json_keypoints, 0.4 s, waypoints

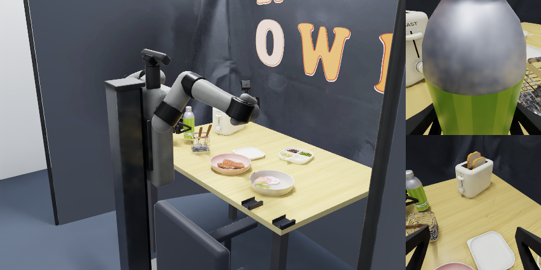R 489 -18 311, 49 83 -27, 86 -51 0, 89. L 449 381 98, 81 -57 -10, -58 -82 0, 61. Base. Camera -735 -1447 843, 54 77 -34, 82 -57 0
{"right": {"points": [430.5, -117.4, 343.3, 442.2, 9.8, 311.2, 535.8, -45.3, 310.8]}, "left": {"points": [351.2, 449.8, 110.8, 425.5, 348.0, 98.4, 472.3, 414.4, 98.3]}, "base": [0.0, 0.0, 0.000]}

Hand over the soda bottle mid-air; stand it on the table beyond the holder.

{"right": {"points": [431.8, -116.5, 347.3, 443.0, 11.2, 315.7, 537.9, -44.3, 316.2]}, "left": {"points": [349.3, 450.6, 97.9, 434.8, 364.7, 85.4, 458.7, 398.6, 85.2]}}
